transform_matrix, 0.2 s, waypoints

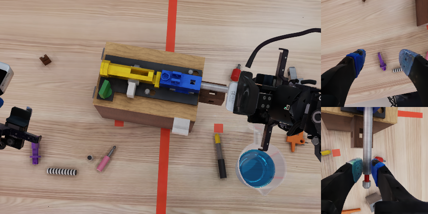R 328 -133 155, 38 46 -80, 92 -11 38, 12. L 269 261 181, 47 -9 -88, -26 -96 -4, 46. Camera 128 1 819, 24 1 -97, 6 -100 0
right matrix: -0.083 0.920 0.384 0.328 0.880 -0.113 0.462 -0.133 0.468 0.376 -0.799 0.155; gripper: 0.012
left matrix: 0.841 -0.263 0.473 0.269 -0.250 -0.964 -0.091 0.261 0.480 -0.042 -0.876 0.181; gripper: 0.046

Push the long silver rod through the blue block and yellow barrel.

right matrix: -0.087 0.924 0.372 0.331 0.879 -0.105 0.466 -0.114 0.470 0.367 -0.803 0.155; gripper: 0.000
left matrix: 0.839 -0.265 0.475 0.270 -0.248 -0.964 -0.099 0.261 0.484 -0.035 -0.874 0.181; gripper: 0.048
